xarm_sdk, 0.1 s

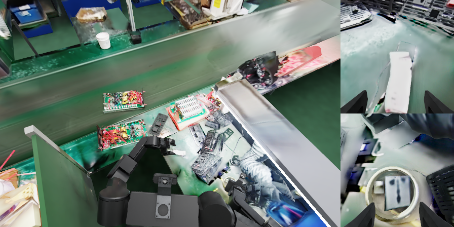R 188 -415 90, 53 -26 -81, -45 -89 -1, 47. L 408 -47 51, 0 -80 -60, -100 1 -2, 60. Camera -86 -9 1227, 56 0 -83, 5 -100 3
right.set_servo_cartesian([187.6, -414.7, 90.5, -179.4, -35.8, -27.3])
right.set_gripper_position(400)
left.set_servo_cartesian([407.5, -46.9, 51.4, -178.3, -53.4, -92.1])
left.set_gripper_position(514)

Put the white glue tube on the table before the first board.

right.set_servo_cartesian([187.6, -414.8, 90.5, -179.4, -35.9, -27.3])
right.set_gripper_position(402)
left.set_servo_cartesian([403.5, -61.7, 39.8, -179.3, -53.3, -91.2])
left.set_gripper_position(498)
